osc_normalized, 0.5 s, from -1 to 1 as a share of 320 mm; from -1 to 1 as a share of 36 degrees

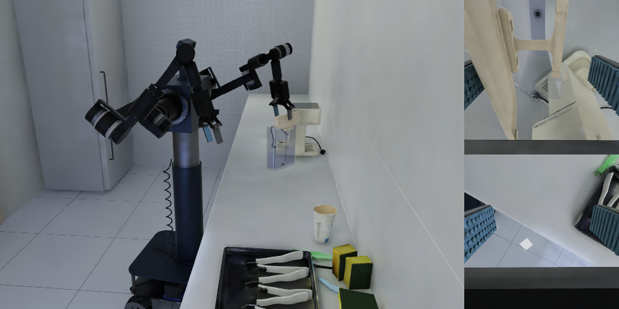R 354 -493 348, 31 -2 -95, 62 -75 22, 84. L 527 202 275, 15 20 -97, -81 59 0, 84. Base. Camera 781 -1947 852, -23 91 -34, 97 24 0

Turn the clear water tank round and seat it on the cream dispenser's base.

[0.000, 0.000, 0.000, 0.000, 0.000, 0.000, -1.00, -0.037, 0.028, -0.004, 0.000, 0.000, 0.000, -1.00, 0.000, 0.000, 0.000]
